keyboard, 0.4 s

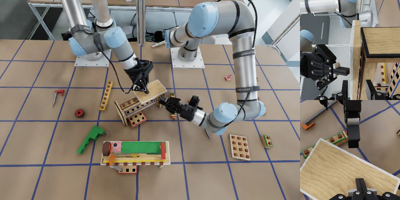R 8 611 402, 42 88 -22, -47 0 -88, 0. L 90 635 363, -89 0 46, 0 100 1, 30. Camera 809, 4 87 50, 100 -4 0

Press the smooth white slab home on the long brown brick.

L> x1
